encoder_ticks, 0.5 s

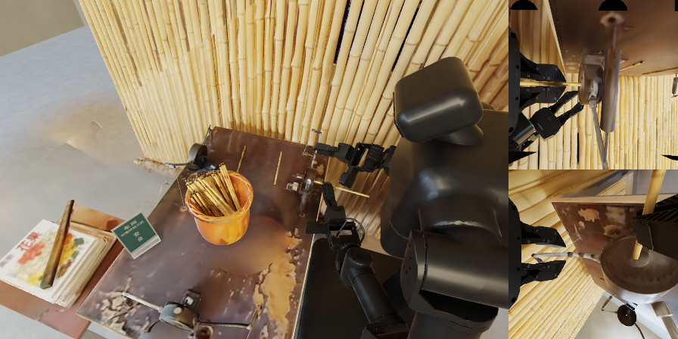R joints 64 -26 8 -141 117 43 44, 248 -391 118, 72 -51 -46, 66 34 67, 30. L joints 7 18 -62 -95 86 3 -16, 183 -237 66, 33 -94 1, 0 0 100, 8. Camera 251 476 840, 22 -66 -72, -95 -32 0
2771,1747,2142,448,3385,2539,2550,30,2132,2248,1338,972,3026,2084,1860,8

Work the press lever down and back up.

2760,1743,2135,455,3374,2535,2551,30,2098,2251,1322,981,3055,2075,1865,0
